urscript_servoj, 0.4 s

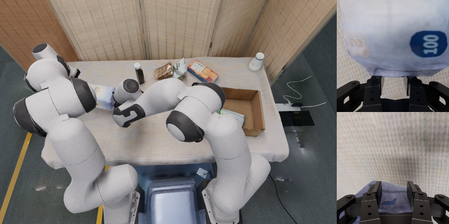R joints 40 35 8 -110 4 175 93, 497 292 112, 28 41 -87, -96 17 -23, 35. L joints 19 28 9 -105 -10 129 97, 570 527 139, -1 -8 -100, -95 32 -1, 28. Camera -106 22 1108, 47 -2 -88, -4 -100 0
servoj([0.6938, 0.6193, 0.1412, -1.9266, 0.0719, 3.0521, 1.6163]) # right
rq_move(150) # right
servoj([0.3381, 0.4821, 0.1544, -1.8294, -0.1734, 2.2492, 1.6922]) # left
rq_move(170) # left

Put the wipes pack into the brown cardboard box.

servoj([0.5938, 0.5225, 0.2340, -2.0597, 0.0830, 3.1091, 1.5567]) # right
servoj([0.2702, 0.3676, 0.1479, -1.9865, -0.1469, 2.2914, 1.5997]) # left
